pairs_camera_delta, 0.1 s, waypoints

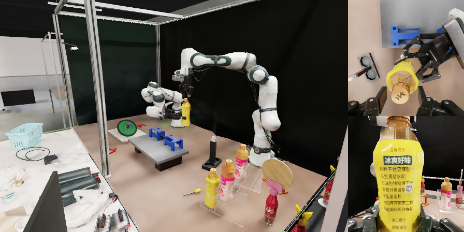R 95 9 1500, 91 15 -39, -42 26 -87, 56. L 89 -133 1461, -1 95 30, -59 -24 77, 54. Camera 755, 0 -96 -28

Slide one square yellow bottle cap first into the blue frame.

R: position x=+0 y=+0 z=+1 rotation rx=+0.0 ry=+0.1 rz=-0.6 grip=-39 | L: position x=+1 y=+5 z=+2 rotation rx=-0.3 ry=+0.1 rz=-0.8 grip=+1
